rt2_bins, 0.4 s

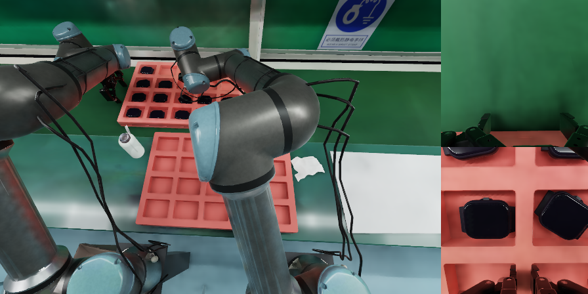R 728 143 18, 26 0 -97, 1 100 0, 19. L 681 477 5, -1 -17 -99, 100 -4 0, 88. Camera 82 -11 752, 43 4 -90, 5 -100 -3

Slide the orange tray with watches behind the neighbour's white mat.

0 128 126 135 123 130 128 255 128 128 128 128 128 128 0
